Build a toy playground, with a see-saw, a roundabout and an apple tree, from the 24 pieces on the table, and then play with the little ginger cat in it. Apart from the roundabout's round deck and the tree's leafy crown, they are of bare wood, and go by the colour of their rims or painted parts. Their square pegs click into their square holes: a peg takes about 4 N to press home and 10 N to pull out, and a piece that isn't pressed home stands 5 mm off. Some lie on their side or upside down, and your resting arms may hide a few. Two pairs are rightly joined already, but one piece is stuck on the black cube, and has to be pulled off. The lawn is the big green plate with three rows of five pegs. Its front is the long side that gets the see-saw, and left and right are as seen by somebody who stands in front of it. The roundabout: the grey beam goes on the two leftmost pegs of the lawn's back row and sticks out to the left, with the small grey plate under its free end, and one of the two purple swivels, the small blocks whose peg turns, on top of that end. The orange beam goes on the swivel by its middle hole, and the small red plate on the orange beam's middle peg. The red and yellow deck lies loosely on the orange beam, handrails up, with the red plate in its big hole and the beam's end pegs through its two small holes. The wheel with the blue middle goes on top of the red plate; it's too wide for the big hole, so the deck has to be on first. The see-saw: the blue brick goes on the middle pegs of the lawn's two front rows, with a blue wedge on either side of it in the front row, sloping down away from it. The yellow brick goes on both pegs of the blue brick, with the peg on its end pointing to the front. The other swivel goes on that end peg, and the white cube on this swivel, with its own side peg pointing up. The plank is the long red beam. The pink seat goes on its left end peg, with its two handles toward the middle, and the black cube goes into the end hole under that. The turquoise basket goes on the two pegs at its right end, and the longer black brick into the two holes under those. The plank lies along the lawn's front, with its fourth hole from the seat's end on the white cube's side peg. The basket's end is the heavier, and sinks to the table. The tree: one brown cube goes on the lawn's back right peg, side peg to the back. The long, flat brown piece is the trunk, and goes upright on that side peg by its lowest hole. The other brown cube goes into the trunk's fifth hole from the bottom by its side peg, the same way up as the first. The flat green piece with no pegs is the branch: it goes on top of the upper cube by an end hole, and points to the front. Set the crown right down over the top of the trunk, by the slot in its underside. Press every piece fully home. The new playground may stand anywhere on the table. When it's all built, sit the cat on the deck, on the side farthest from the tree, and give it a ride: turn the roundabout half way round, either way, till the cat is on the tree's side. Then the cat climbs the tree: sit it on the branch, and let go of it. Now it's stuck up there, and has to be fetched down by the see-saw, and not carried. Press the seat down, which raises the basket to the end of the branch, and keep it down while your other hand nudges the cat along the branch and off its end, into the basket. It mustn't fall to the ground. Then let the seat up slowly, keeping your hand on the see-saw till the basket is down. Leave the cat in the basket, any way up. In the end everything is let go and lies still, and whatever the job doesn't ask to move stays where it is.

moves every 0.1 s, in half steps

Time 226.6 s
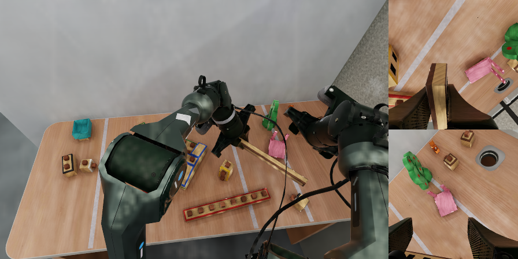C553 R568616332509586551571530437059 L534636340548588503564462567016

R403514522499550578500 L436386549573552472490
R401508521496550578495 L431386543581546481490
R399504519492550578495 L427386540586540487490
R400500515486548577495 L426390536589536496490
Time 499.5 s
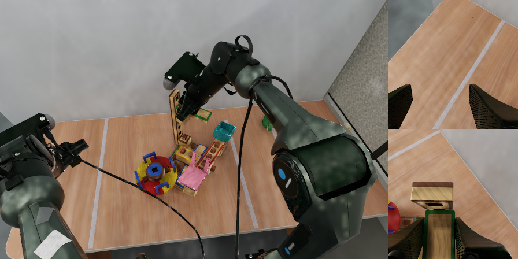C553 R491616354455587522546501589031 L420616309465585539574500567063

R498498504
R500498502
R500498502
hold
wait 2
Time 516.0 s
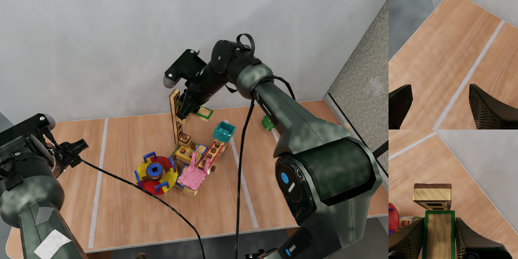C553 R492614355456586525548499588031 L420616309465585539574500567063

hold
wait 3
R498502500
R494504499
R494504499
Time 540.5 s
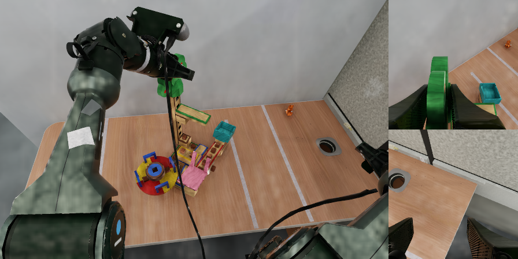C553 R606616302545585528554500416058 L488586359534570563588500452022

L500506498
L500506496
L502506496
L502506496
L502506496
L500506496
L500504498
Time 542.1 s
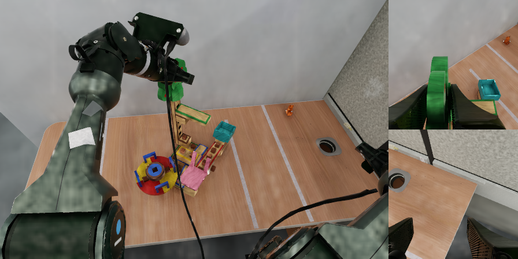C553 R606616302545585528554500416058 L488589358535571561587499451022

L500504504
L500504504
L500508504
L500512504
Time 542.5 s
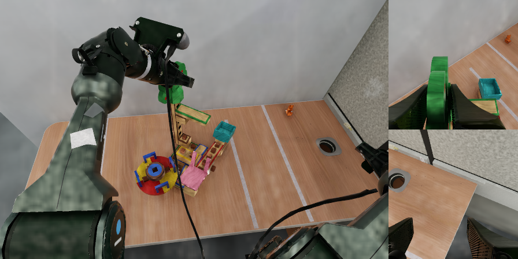C553 R606616302545585528554500416058 L488591359535572560587498451022

L500506502
hold
L500490502
L500490502
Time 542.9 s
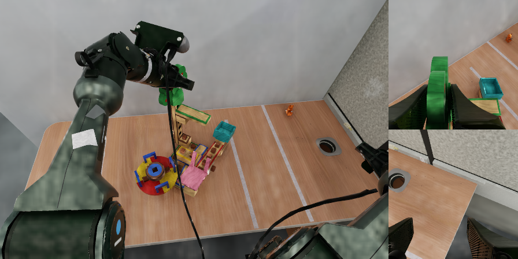C553 R606616302545585528554500416058 L488593359535571561587498451022

L498490502
L498490502
L498490502
L500492502
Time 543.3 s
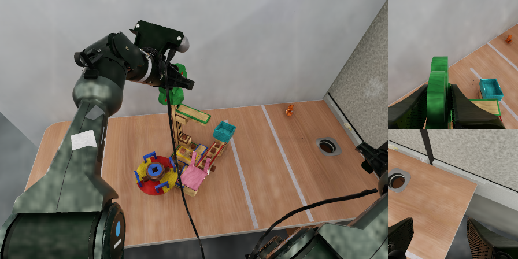C553 R606616302545585528554500416058 L488592359535571561588499452022

L500494502
L500496502
hold
L500504500
L500512500
L500518500
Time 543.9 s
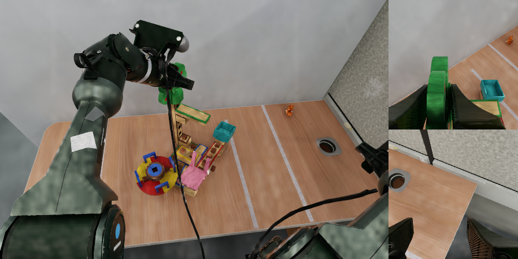C553 R606616302545585528554500416058 L488592359535570563588500452022

L502524500498502502490
L504528500
L504528500
L504528498494502501490
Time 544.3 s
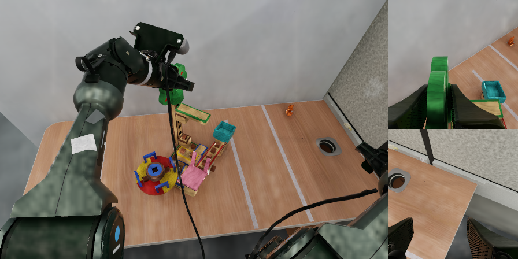C553 R606616302545585528554500416058 L488593359535569564588500452022

L502528496494502503490
L502528498492502503490
L504528500492502503490
L502518500492502501490
L502506498494502501490
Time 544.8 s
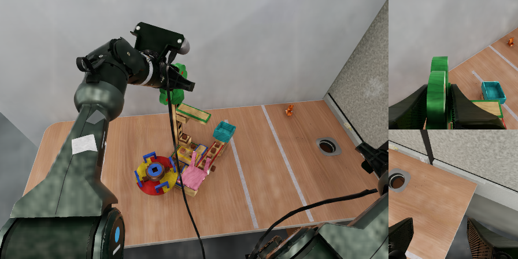C553 R606616302545585528554500416058 L488593359535569564588500452022

L500508498494502501490
L500508500
L500510502
L500510502
L500512502
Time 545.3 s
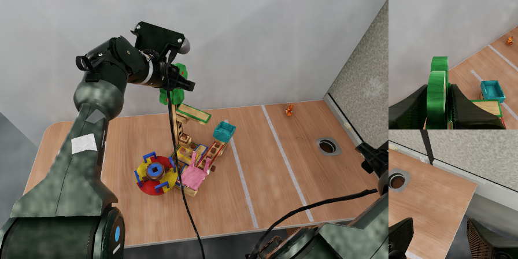C553 R606616302545585528554500416058 L488592359535569564587500451022

L500510502
L500510500
L500510500
L500508500
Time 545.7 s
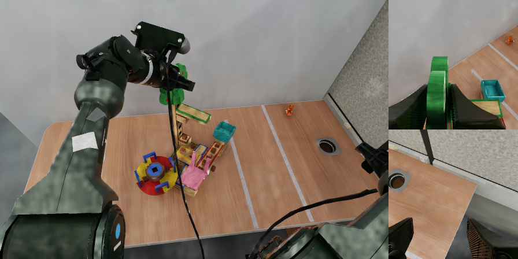C553 R606616302545585528554500416058 L488593359535570563587500451022

L500506500
L500506500
L500506498
L500506498
L500506498
L500506498
L500506498
L500506498
L500504498
L500504500
L500504498
R506500517500496500500 L500504498500500502519
R511500531500494500500 L500504500500500502519
R519500562500488500500 L495492491500500500515
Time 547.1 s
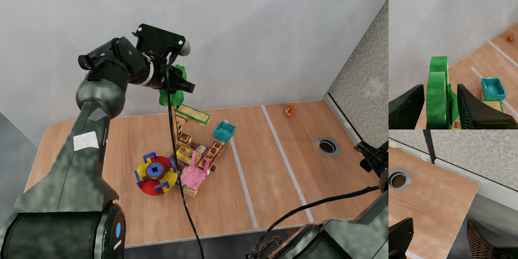C553 R607617304543586529556500417058 L488594359534571562587500451037

R525496585502484498500 L490474483
R525502619502478498492 L482450466506500499500
R524508646500474498492 L473428451508498499500
R513518660500470498491 L457404433512496497500
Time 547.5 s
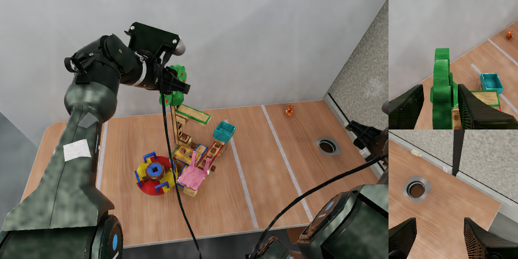C553 R610618320539586533565500424051 L486592355534571561588500452038

R502524663502470498495 L444390421514492498500
R489532660502472498493 L413424432508472497522
R479538659502474498495 L389466448504452498522
R465544655502474498495 L376514458494440495513
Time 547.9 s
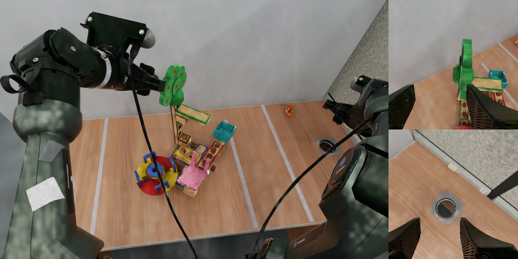C553 R607626349532587539578500437041 L470581344523570568594501467058

R455548650502474498500 L372546460489434495500
R444552643502474498500 L374558456487434495500
R437556638502474498500 L376560452489434495500
R434556624502478498500 L379560445488434497500
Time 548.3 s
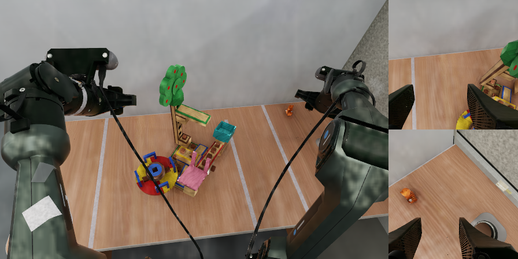C553 R597637372525587542587500450040 L449594337500577563600497503059

R436552608502480498500 L384560439488434497500
R448546587502484498500 L391558430490434497500
R462542572504488498500 L396558420492434497500
R482534552504494498500 L410550420494440499500
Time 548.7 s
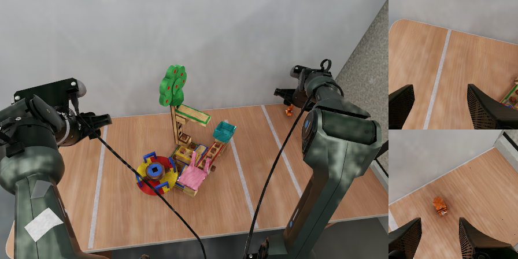C553 R588646385521587544591499458040 L432607325481584552592497538059

R496528538 L422546421494444501500
R505518525 L439532433498454502500
R506510519 L450524442500460502500
R506500515 L463512456502470502500
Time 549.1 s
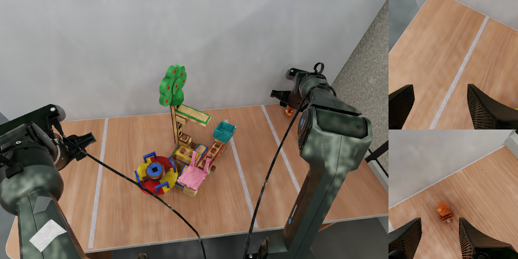C553 R587651388521587544591499459040 L423615313471587540580499560059

R505494513 L471506467504478504500
R505492511 L480498478504484504500
R505492509 L485494486506490505500
R505492509 L491488493506492505500
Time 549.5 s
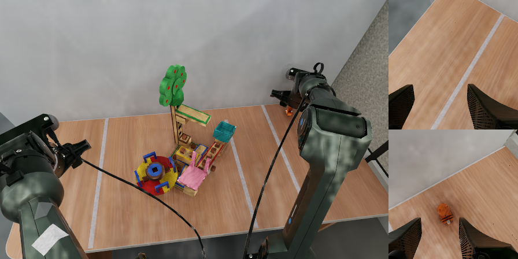C553 R587651388521587544591499459040 L421618310468587537576500565059

R503492508 L492486497506496505500
R501494506 L494484499506496503500
R502496504 L494484501506498503500
L496484502506498505500
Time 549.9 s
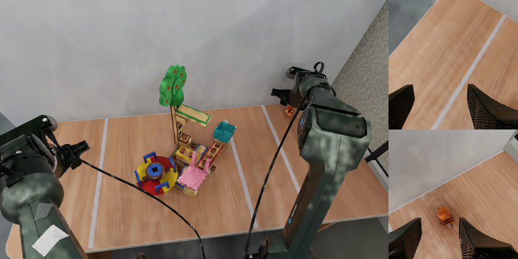C553 R588650389521587545591499459040 L420618309467587537575500566059

L496484502506498505500
L496486502506498505500
L496490502
L498494502
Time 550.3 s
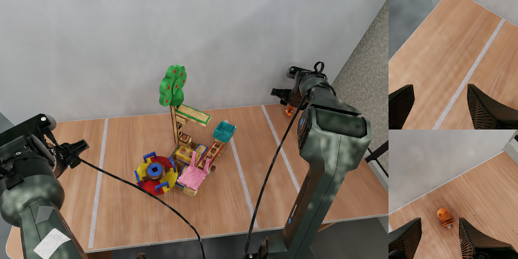C553 R588650390521586546591499459040 L420617309466586538575500567059

hold
hold
hold
R504510502500492500500
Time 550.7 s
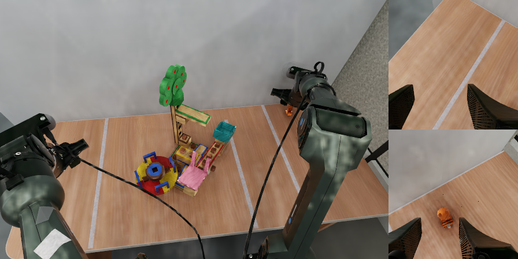C553 R588650390521586546591499459040 L420616309465585539574500567059

R507518507500486500500
R511528513500488500500
R512532517500494502500
R510530517
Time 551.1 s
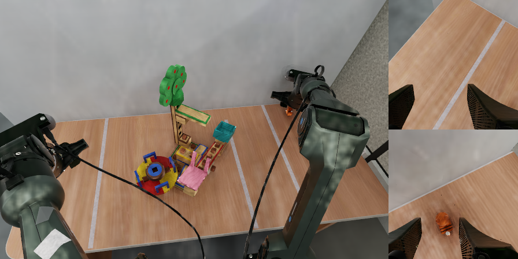C553 R589654392519587546593499464040 L420616309465585539574500567059

R508526515
R507516511
R505510507
R504504504502500500461
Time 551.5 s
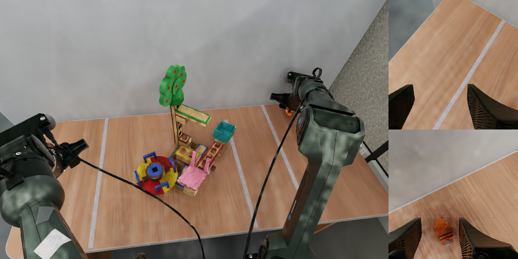C553 R590658393518587546593499464040 L420616309465585539574500567059

R504500502502500500461
R504500502502500500476
R502500500500500500484
R502500500500500500484
R502500500500500502484
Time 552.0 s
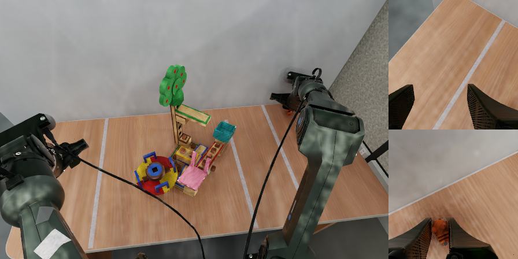C553 R590658394519587546593499464017 L420616309465585539574500567059

hold
hold
hold
hold
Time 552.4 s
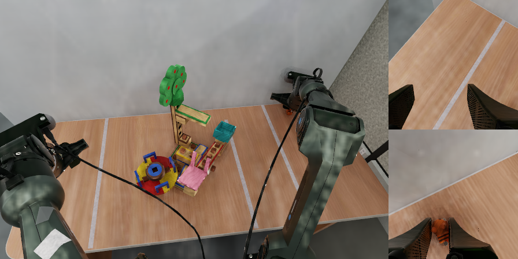C553 R590658394518587547593500464017 L420616309465585539574500567059

hold
R500484498 L491500491500496500500
R500468498 L480500482500490500500
R491442493500498500490 L464498462500480500500
R479416488502494498490 L453498449500474500500
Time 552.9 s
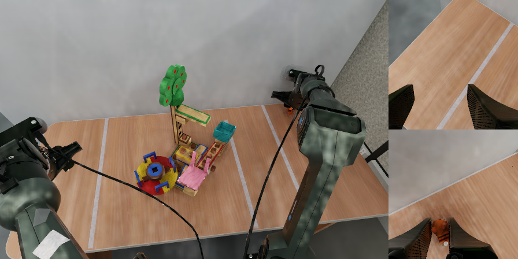C553 R590654393518587546594500465017 L416616305462585536569500572059

R455388471504488498490 L452498444500472498500
R430376456502482496490 L456500445500474498500
R410380438500478498490 L469500456498480500500
R404388425500476498490 L478502465498484498500
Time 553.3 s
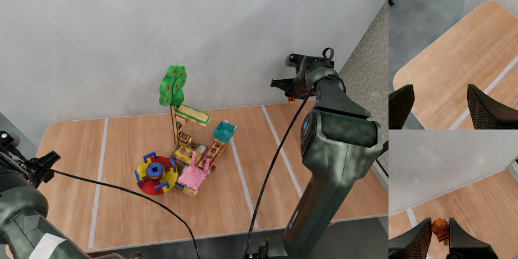C553 R581633387515585550596499473017 L409616297457585530558500582059

R405398413500476498490 L488502477498490498500
R408406405498476498490 L492502483500492498500
R409414397498476498490 L497502490
R411420390498474498490 L501502494
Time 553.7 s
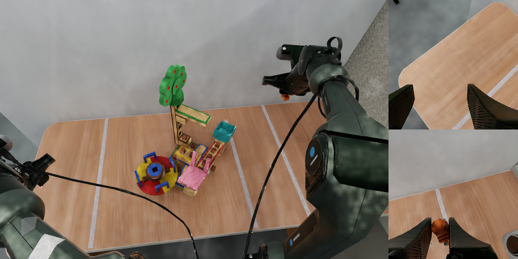C553 R568618374511585552599498484017 L407615295456585529554500584059

R413430380500472498490 L502502496
R415438374500472498490 L502504498
R420452367500470498490 L502504498
R423462361500470498490 L502504498
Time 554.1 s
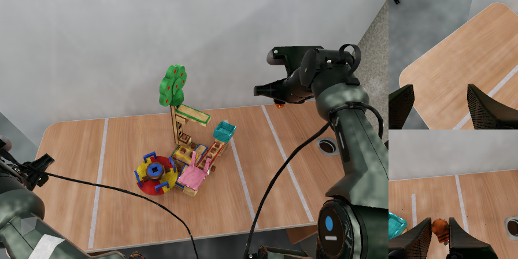C553 R554604352503584555600496501017 L407615295456585529554500584059

R419474360502462496490 L502504498
R412480362503456494490 L502504498
R401482375507440493490 L502502500
R390480383509430491490 L504502500
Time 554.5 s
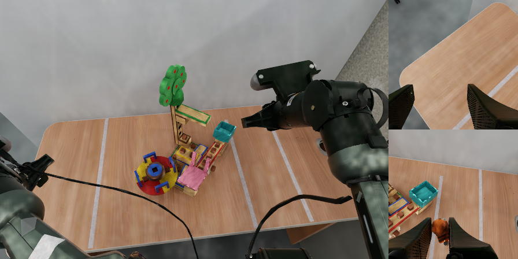C553 R542599333493582557597493522017 L407615294456585528554500584059

R381480409511422491490
R377478428513418489490
R373488446511414489490
R370496454509412491490
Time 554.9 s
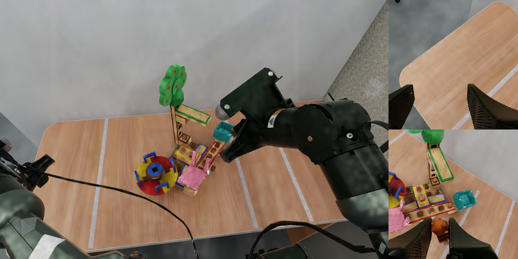C553 R519595320468578554573484567017 L407616294456585528554500584059

R361516465503414490490
R354534474497416492490
R353558486489426491490
R356570492485432490490
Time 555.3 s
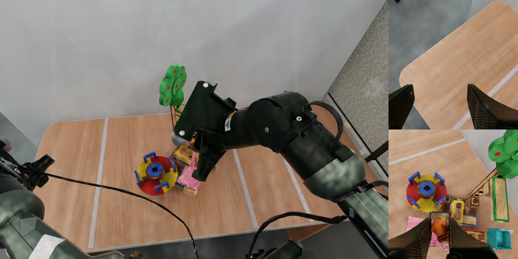C553 R496602315453582531534484593017 L407616294456585528554500584059

R365584487481442490490
R369590480481446490490
R386590472483456490490
R401586467485460492490
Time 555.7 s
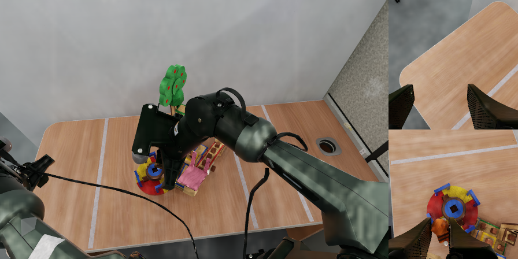C553 R477617311453588506504495600017 L407616294456585528554500584059

R425574470489470495490
R441564473492476497490
R462550482496486498490
R477544489498492500490
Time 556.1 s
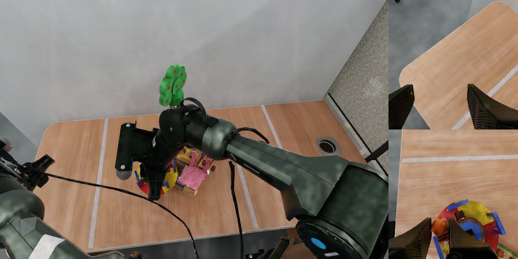C553 R468627308455589497491499600017 L407616294456585528554500584059

R489534493
R497530494
R499520494
R499514492
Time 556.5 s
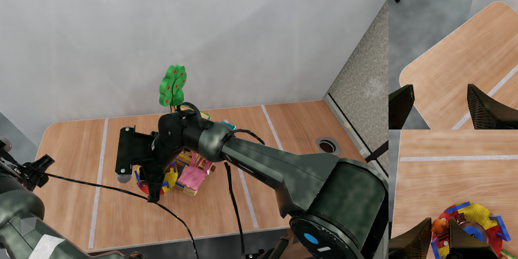C553 R467629308455589496490499600017 L407616294456585528554500584059

R499512492
R501512492
R501512492
R501512492
R501508494
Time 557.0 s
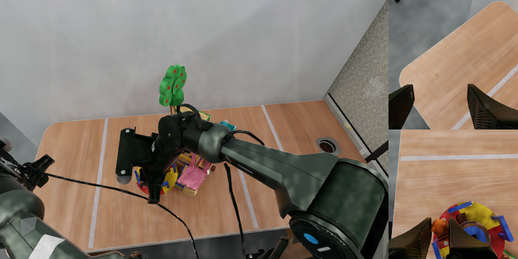C553 R467630307455589496490500600017 L407616294456585528554500584059

R500504496
hold
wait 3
R500508498
R502516496500496500490
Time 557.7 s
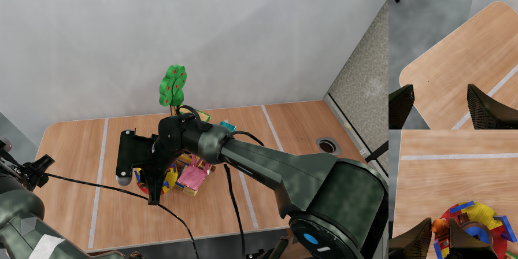C553 R467631307455589496490500600017 L407616294456585528554500584059

R502526496
R502530498
R500528500
R500526502
